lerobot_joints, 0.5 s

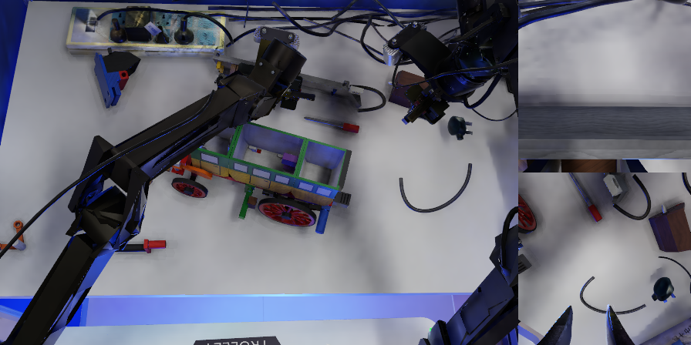R joints -1 104 106 -82 -8 -41, 374 -290 194, 13 12 -98, 65 -76 -1, 28. L joints -41 145 124 -29 -18 -19, 512 -78 40, 62 -17 -76, -27 -96 0, 45. Camera -4 10 856, 38 -7 -92, -4 -100 6
{"right_j1.pos": -1.3, "right_j2.pos": 104.3, "right_j3.pos": 106.1, "right_j4.pos": -81.7, "right_j5.pos": -7.6, "right_j6.pos": -41.3, "right_grip.pos": 31, "left_j1.pos": -41.5, "left_j2.pos": 145.3, "left_j3.pos": 124.0, "left_j4.pos": -29.0, "left_j5.pos": -17.6, "left_j6.pos": -19.2, "left_grip.pos": 51}

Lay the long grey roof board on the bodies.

{"right_j1.pos": -1.3, "right_j2.pos": 104.3, "right_j3.pos": 106.1, "right_j4.pos": -81.7, "right_j5.pos": -7.6, "right_j6.pos": -41.3, "right_grip.pos": 32, "left_j1.pos": -41.3, "left_j2.pos": 145.7, "left_j3.pos": 124.2, "left_j4.pos": -29.1, "left_j5.pos": -16.9, "left_j6.pos": -19.2, "left_grip.pos": 52}
